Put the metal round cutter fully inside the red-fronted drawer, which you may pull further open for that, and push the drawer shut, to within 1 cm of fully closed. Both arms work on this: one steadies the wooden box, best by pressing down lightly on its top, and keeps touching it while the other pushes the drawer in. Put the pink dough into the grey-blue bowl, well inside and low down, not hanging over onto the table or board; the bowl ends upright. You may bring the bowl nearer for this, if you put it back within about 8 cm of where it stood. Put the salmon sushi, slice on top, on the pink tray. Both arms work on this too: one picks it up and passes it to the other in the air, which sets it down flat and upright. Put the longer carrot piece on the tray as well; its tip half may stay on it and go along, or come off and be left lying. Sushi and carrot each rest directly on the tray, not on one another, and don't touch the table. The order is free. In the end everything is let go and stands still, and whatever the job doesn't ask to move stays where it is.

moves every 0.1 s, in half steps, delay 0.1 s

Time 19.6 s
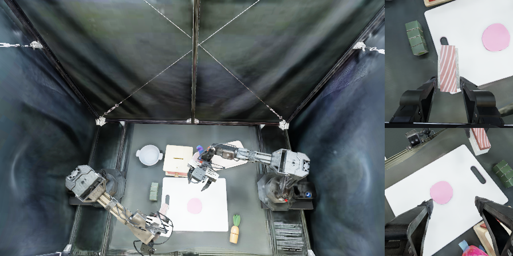C563 R510756301463570439415501552061 L472775270507594534593506465036

L625462555495522493490
L613470551495518493490
L585474537496512492490
L564474525496508492490
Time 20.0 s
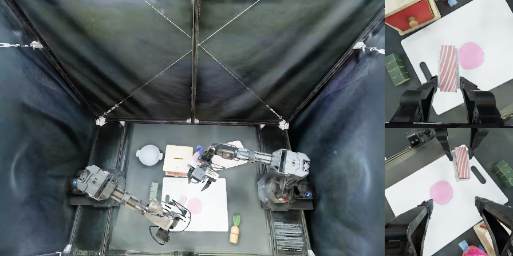C563 R510756301463570439415501552061 L492773280511594532587506451036

L543474514496506492490
L532474508496504492490
L522472505496500492490
L513472503496498492490
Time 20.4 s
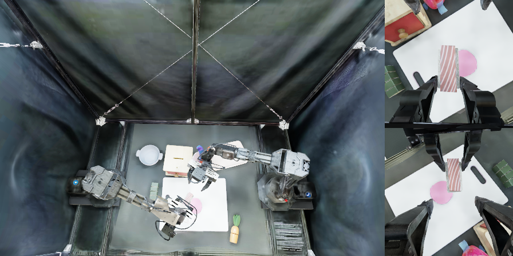C563 R510756301463570439415501552061 L498774283513594531585506447036

L512470502496498492490
L512470502496498492490
L510470503496498492490
L509470502496498492490
L510470500496498492490
L509472502496498492490
L509472502496498492490
L509470502497498495490
L508468503497498495490
